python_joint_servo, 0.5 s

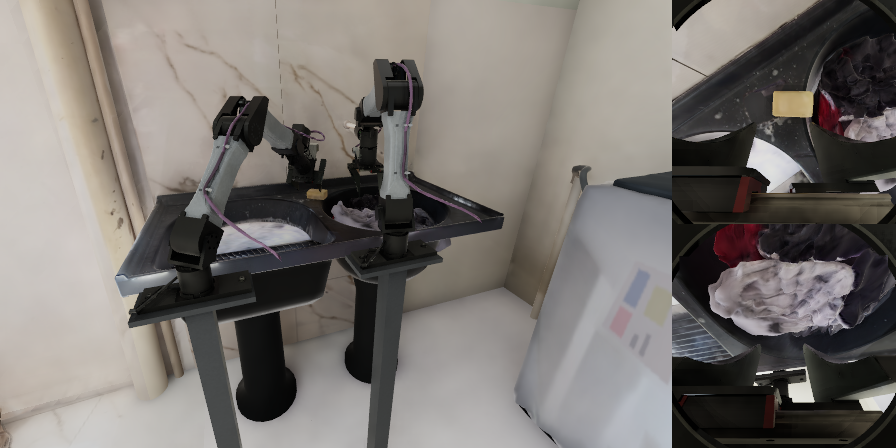R joints -12 98 73 -58 2 -1, 291 -296 81, 11 -5 -99, -19 -98 3, 69. L joints -38 135 106 -10 -2 -2, 491 -142 55, 63 -45 -63, -58 -82 1, 87. Camera -583 138 384, 86 -31 -40, -34 -94 0
right.servo_j([-0.206, 1.715, 1.275, -1.015, 0.032, -0.018])
right.gripper.move(0.069)
left.servo_j([-0.657, 2.350, 1.842, -0.175, -0.027, -0.032])
left.gripper.move(0.087)

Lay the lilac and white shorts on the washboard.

right.servo_j([-0.206, 1.712, 1.280, -1.016, 0.000, -0.035])
right.gripper.move(0.070)
left.servo_j([-0.662, 2.385, 1.939, -0.197, 0.003, 0.001])
